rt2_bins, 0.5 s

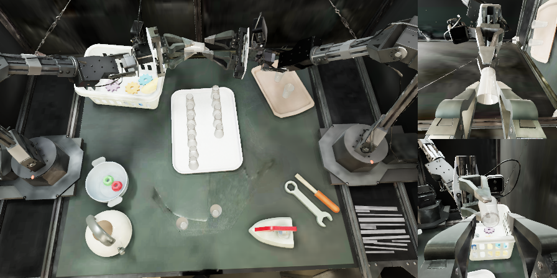R 246 -27 254, 16 98 15, 99 -17 0, 45. L 245 21 253, 33 -94 -3, -1 2 -100, 32. Camera -295 -3 842, 41 -2 -91, -5 -100 0

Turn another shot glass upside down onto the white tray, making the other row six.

0 129 132 128 129 127 129 63 127 126 128 126 128 128 142
